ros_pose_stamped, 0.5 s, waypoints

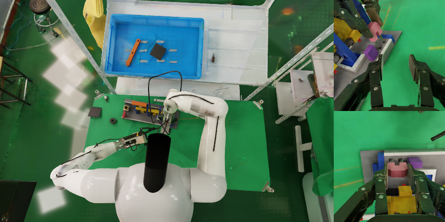R 360 -55 77, -2 4 -100, 21 98 4, 30. L 303 10 52, 37 -85 -38, -91 -26 -32, 40. Camera 40 -42 1347, 30 -1 -95, -1 -100 1
right_pose: {position: {x: 0.3604, y: -0.0549, z: 0.0773}, orientation: {x: -0.106, y: -0.994, z: -0.021, w: 0.014}}
right_gripper: {position: 0.0296}
left_pose: {position: {x: 0.3034, y: 0.0096, z: 0.0523}, orientation: {x: 0.605, y: -0.568, z: 0.512, w: 0.219}}
left_gripper: {position: 0.0404}

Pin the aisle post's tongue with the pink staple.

right_pose: {position: {x: 0.3591, y: -0.0566, z: 0.0688}, orientation: {x: -0.105, y: -0.994, z: -0.020, w: 0.012}}
right_gripper: {position: 0.0000}
left_pose: {position: {x: 0.3033, y: 0.0101, z: 0.0521}, orientation: {x: 0.606, y: -0.568, z: 0.512, w: 0.218}}
left_gripper: {position: 0.0416}
